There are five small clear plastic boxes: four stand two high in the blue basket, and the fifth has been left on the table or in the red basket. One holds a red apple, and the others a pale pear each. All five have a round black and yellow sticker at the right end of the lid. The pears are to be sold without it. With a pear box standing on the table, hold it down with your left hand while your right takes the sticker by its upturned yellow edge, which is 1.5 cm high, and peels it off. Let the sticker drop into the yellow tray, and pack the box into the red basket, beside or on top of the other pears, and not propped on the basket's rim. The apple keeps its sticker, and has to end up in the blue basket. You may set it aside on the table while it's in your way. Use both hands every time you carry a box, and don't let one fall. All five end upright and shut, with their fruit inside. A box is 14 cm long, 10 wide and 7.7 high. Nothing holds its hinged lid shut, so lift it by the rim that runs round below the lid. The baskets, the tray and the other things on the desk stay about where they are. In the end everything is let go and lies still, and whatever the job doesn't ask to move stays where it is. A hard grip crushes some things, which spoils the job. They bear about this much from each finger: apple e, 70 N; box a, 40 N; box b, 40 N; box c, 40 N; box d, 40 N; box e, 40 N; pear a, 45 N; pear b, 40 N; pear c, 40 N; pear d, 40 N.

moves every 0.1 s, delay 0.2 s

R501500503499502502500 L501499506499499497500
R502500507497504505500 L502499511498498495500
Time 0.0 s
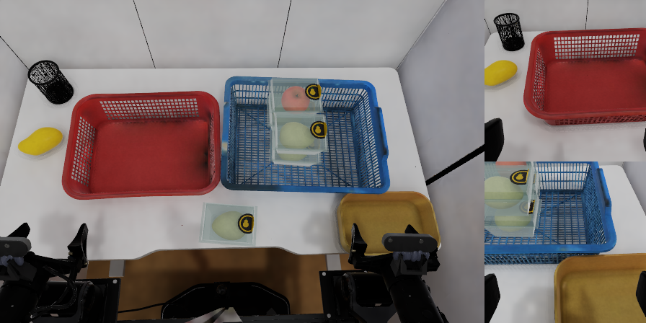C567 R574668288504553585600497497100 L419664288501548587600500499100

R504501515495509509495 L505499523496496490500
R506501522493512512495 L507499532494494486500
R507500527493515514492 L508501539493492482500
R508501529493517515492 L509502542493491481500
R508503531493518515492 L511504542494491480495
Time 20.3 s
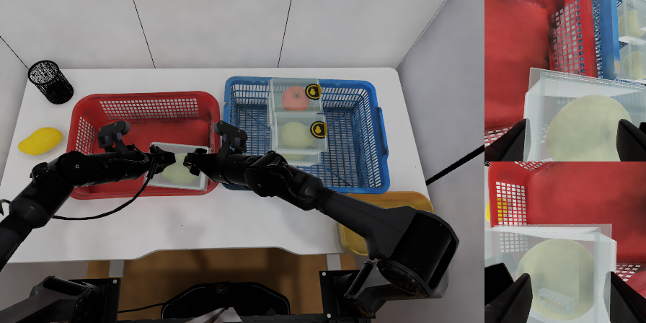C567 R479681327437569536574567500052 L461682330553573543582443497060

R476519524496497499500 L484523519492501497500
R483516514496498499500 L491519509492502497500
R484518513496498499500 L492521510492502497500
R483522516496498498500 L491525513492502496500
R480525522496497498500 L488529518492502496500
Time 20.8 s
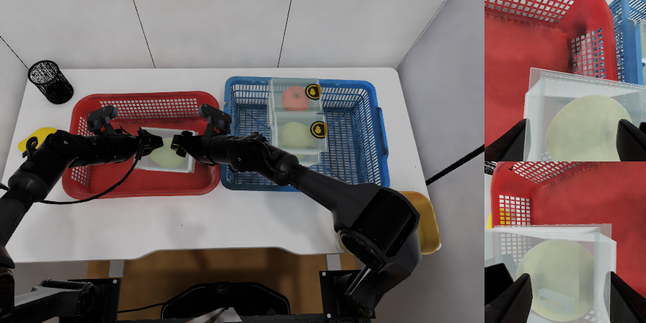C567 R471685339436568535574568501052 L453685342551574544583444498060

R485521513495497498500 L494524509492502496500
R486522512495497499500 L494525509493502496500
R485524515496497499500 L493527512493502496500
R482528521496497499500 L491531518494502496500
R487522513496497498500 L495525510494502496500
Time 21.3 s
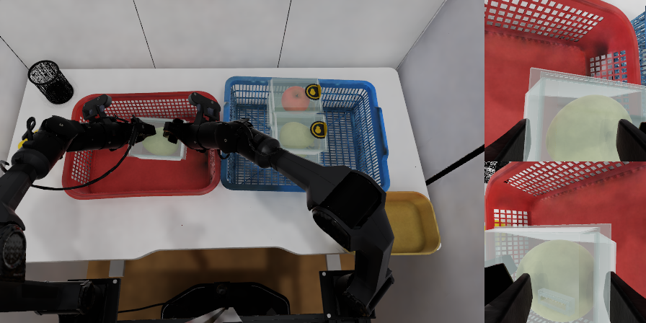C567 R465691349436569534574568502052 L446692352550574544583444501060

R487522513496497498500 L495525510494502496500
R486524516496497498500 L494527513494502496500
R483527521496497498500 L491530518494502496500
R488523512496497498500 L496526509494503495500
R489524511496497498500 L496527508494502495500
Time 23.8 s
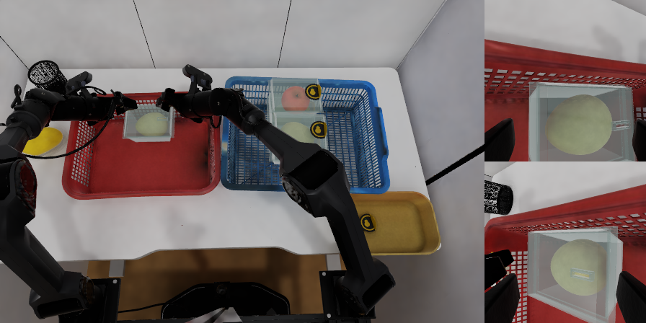C567 R460694372433565534571570507071 L430701374549574545583444501084

R543499480492499494500 L545499479491502495500
R531508481492498494500 L529506481491501496500
R531508481492498494500 L528507481492500497495
R535507479492498494500 L532506481492500497495
R541505478492499494500 L538505481492501497500
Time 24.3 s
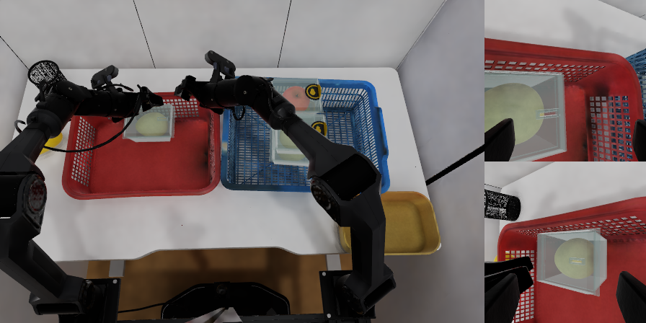C567 R475681371434566537572569506071 L449693371554573543581441499082

R534508481492499495500 L530507482492501497500
R534508481492499496500 L529507482492501498500
R538509479492498496500 L531505484493500498500
R543508477492498496500 L537502483493501498500
R533510479492498497500 L527504485493500498500
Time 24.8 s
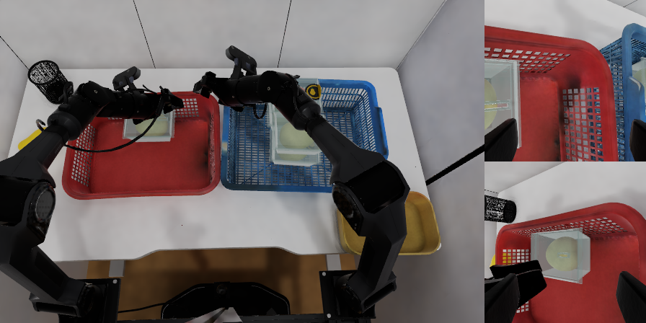C567 R488675369437567538574567505071 L464690368555573541580440498079

R533511479491498497500 L526504486493501498500
R536512478491498497500 L529504486493501499500
R542511476491499497500 L535504485493501499500
R532512478491499497500 L526508486492500499500
R532513478491498498500 L525511487492500500500
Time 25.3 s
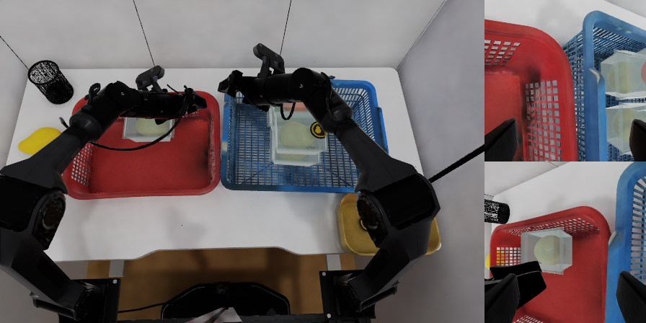C567 R502670367438568540575566505071 L478686366557572540579439497079

R535513477491498498500 L528512487492500501500
R542513476491498498500 L534512486491501501500
R532514478491498499500 L525514487491501501500
R531515477491498499500 L524514487491501501500
R533517476491498499500 L527514487492500501500
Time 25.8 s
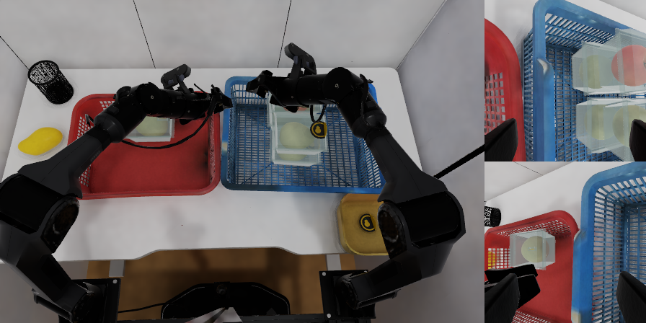C567 R519667365441569542577564503071 L494681364560570539577437496079

R539517475491498499500 L533513486492501502500
R528517477491498500500 L523515488492500502500
R527519477491497501500 L522515489492500503500
R530521476491497501500 L525515489491500503500
R536522475491498501500 L532514488491501503500
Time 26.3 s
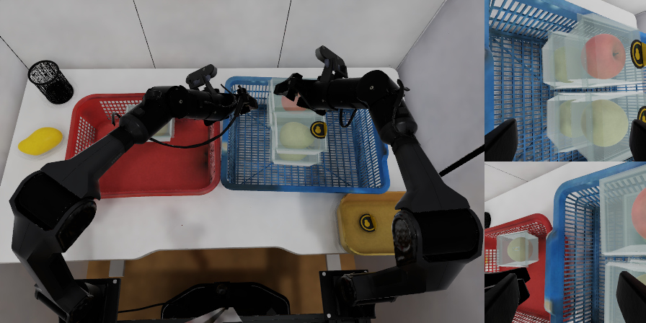C567 R533666363443569544578563502071 L507678361561569538576435495079

R525520477491498501500 L521518488491501504500
R521522478491497502500 L518520488491501504495
R519524478491497502500 L515521489491501505495
R518525478491497503500 L516521490491501505500
R514524478491497503500 L513521490491501505500
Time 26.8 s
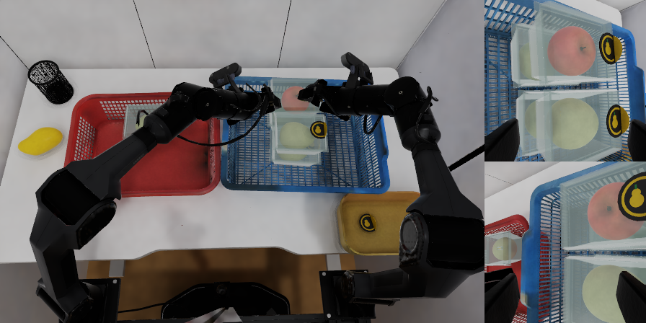C567 R547669361445571545579561501071 L521675360563568537575434494076

R510522479492497503500 L508522491491500505500
R504519480492497504500 L502524493492500506500
R501518481492497504500 L500525493492500506500
R499517481491497504500 L499525494492500506500
R499517481491497504500 L499525494492500506500
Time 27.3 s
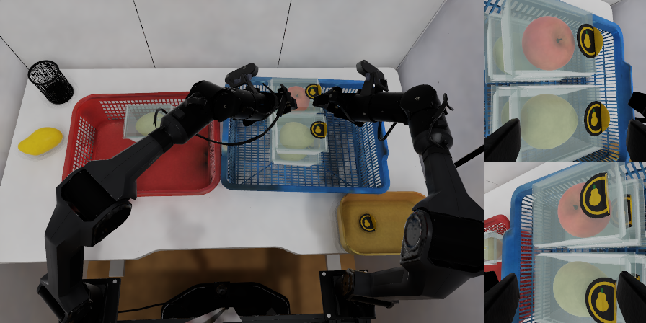C567 R555672360447571545580560501071 L529673358564568536574433494075

R500518481491497505500 L499524494492500506500
R500519481491497505500 L499524494492500506500
R500519481491497505500 L499524494492500506500
R496518482491497505500 L496525494493500506500
R493517483491497505500 L493526495493500506500
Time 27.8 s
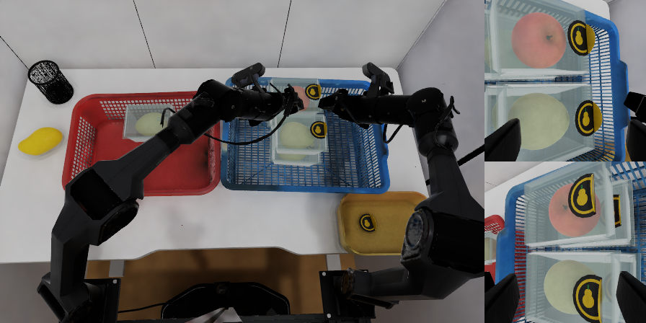C567 R558673359447571546580559500071 L532672358565568535574433494075

R491516483491497505500 L491526496493500506500
R491516483491497505500 L491526497493500506500
R491516483491497505500 L491527497493500506500
R491516483491497505500 L491527497493500506500
R493513487493498504500 L491523498494500506500
R496508492495499503500 L492517499495499504500
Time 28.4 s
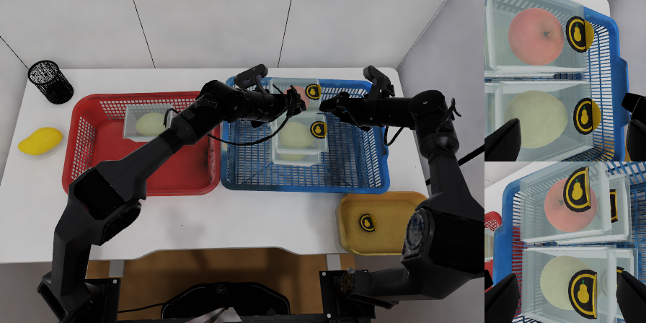C567 R558675357446572543580560500071 L533673357564569534574433495075

R499505497497499502500 L495509500497499502500
R500503499 L497503501
hold
hold
hold
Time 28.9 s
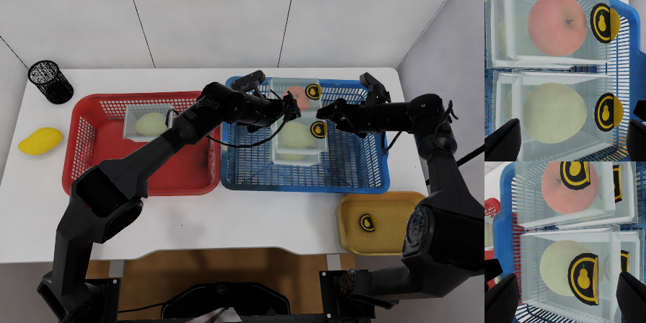C567 R557678354443573538578563498071 L531679356561573531577436498075

hold
R500506500 L500506500
R499512501 L500513500
R498526500 L501525501
R497536501 L504533502
R499531502 L505526502
R494526503 L509522502501500498495
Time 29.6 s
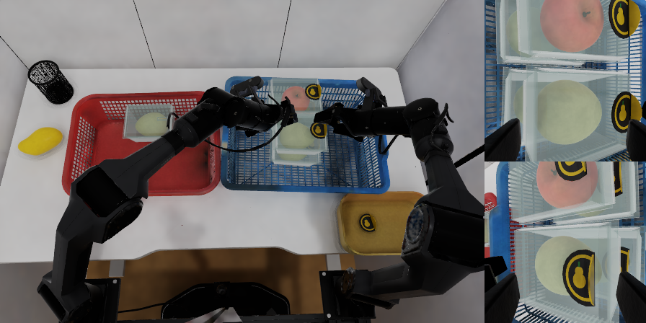C567 R556683353441572537577564498071 L530685356560575530578438499075

R490522504 L514518502502500498495
R487517503502501498495 L515512502502500498495
R487513503 L517508500
R492507502 L514502499
R496504502 L511502498
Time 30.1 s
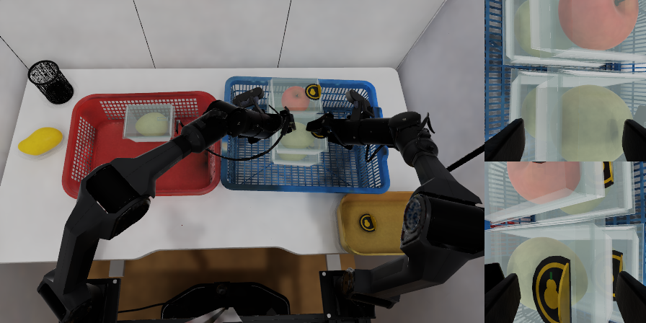C567 R553693354442572538577563497067 L532695357560574531578437499068

R497502501500500499495 L510501497501501499495
R496501501500500499495 L510501496501501499495
R496500501500500499492 L509501496501501499492
R497500501500501499492 L509502496501501500492
R497500501500501499492 L508501497500501500492
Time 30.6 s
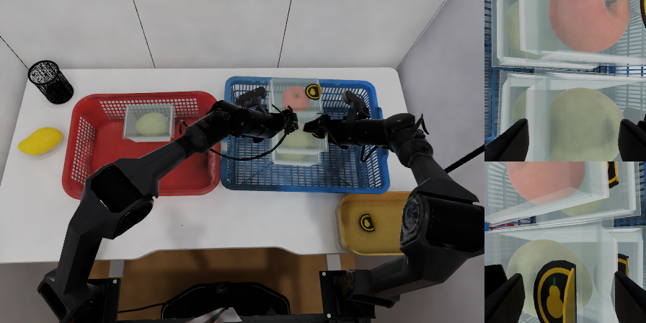C567 R552693354442572539577563497061 L534694357561573531577436500060

R497499501500500499495 L507501497500501500493
R497489500500500499495 L506492496500501500495
R498480500500500499506 L505482496500501500495
R498474500 L505477496500502500506
R497470499502499499506 L505472496501502499506
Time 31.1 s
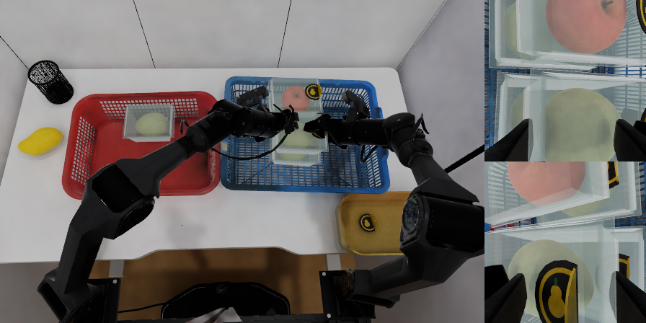C567 R552693355443572539577563496059 L534694357560574531578437500056

R497474500503498499500 L505477497503502499500
R496480501503498499500 L505483498503502498500
R496484501503498500500 L505487498503502499500
R496486501503498500500 L505489498503502499500
R496486501504498499500 L505489498503502499500
